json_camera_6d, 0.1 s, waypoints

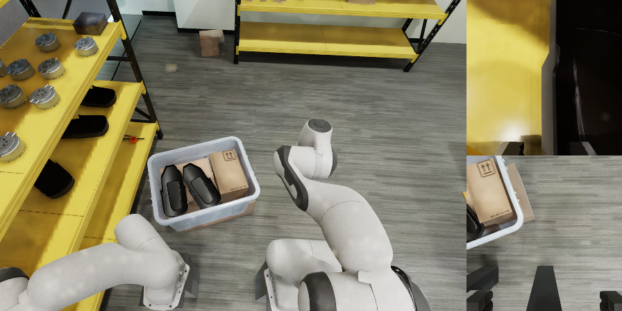R 253 65 972, -1 55 83, 100 5 -2, 78. L -779 792 801, -30 45 84, -43 -85 30, 31. Camera 1559, 2 -55 -84
{"right": {"position": [0.253, 0.065, 0.972], "rotation": [0.049, -0.831, 0.554, 0.999, 0.047, -0.019], "gripper": 0.078}, "left": {"position": [-0.779, 0.792, 0.801], "rotation": [-0.851, 0.275, -0.448, -0.433, -0.850, 0.301], "gripper": 0.031}}

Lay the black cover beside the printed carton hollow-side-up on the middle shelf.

{"right": {"position": [0.253, 0.065, 0.972], "rotation": [0.049, -0.831, 0.554, 0.999, 0.047, -0.019], "gripper": 0.078}, "left": {"position": [-0.773, 0.784, 0.787], "rotation": [-0.816, 0.225, -0.532, -0.431, -0.850, 0.302], "gripper": 0.030}}
